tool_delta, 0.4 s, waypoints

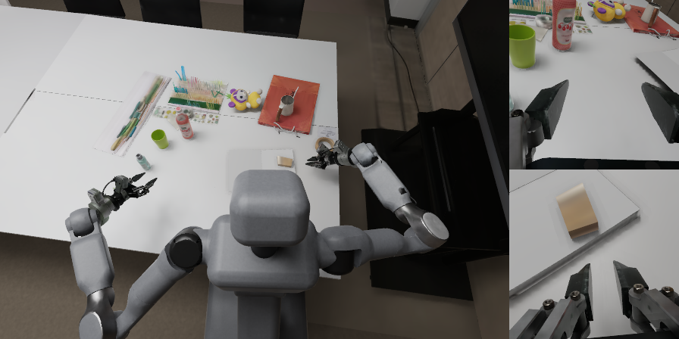R 273 1137 638, -59 75 30, 45 0 89, 23. L -437 1010 494, 50 37 79, 87 -20 -45, 69. Camera 1206, 1 89 46, 100 -1 0

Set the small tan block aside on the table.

R573481539516497480545 L500500500500500500499
